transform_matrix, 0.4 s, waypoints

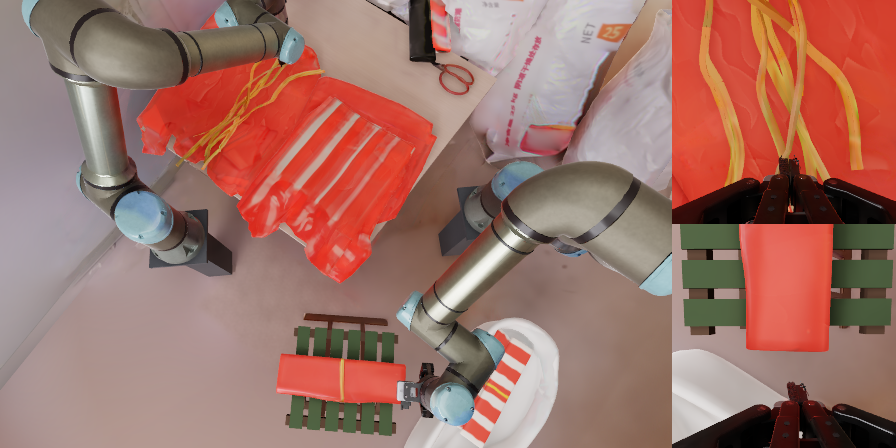R -455 -190 392, 0 0 -100, 99 -16 0, 1. L 534 118 472, 0 0 -100, 85 52 0, 3. Camera -316 18 1514, 28 -2 -96, -9 -100 -1
right matrix: 0.159 0.987 -0.002 -0.455 0.987 -0.159 0.002 -0.190 0.001 -0.002 -1.000 0.392; gripper: 0.001
left matrix: -0.523 0.852 -0.002 0.534 0.852 0.523 -0.003 0.118 -0.001 -0.004 -1.000 0.472; gripper: 0.003

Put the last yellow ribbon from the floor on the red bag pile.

right matrix: 0.158 0.987 -0.002 -0.455 0.987 -0.158 0.002 -0.189 0.001 -0.002 -1.000 0.393; gripper: 0.002
left matrix: -0.521 0.854 -0.002 0.535 0.854 0.521 -0.004 0.118 -0.002 -0.003 -1.000 0.477; gripper: 0.026
